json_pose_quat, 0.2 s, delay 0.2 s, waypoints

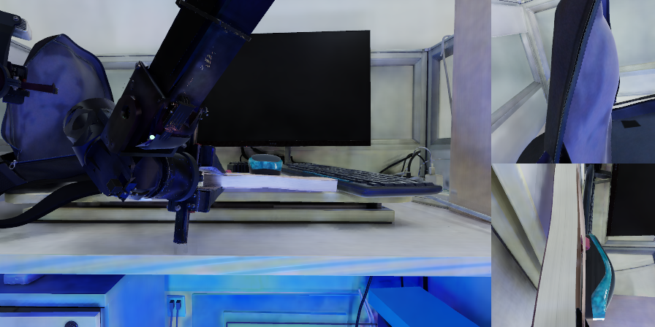R 437 24 86, 86 -48 -14, 12 -8 99, 18. L 509 382 246, 97 23 8, 24 -96 -16, 5. Camera -35 -19 131, 100 1 -4, 0 -100 0
{"right": {"position": [0.437, 0.024, 0.086], "rotation": [0.561, 0.655, 0.379, 0.336], "gripper": 0.018}, "left": {"position": [0.509, 0.382, 0.246], "rotation": [0.143, -0.677, -0.024, -0.722], "gripper": 0.005}}

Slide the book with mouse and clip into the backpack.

{"right": {"position": [0.437, 0.024, 0.090], "rotation": [0.564, 0.655, 0.377, 0.333], "gripper": 0.000}, "left": {"position": [0.509, 0.383, 0.246], "rotation": [0.147, -0.677, -0.028, -0.721], "gripper": 0.000}}
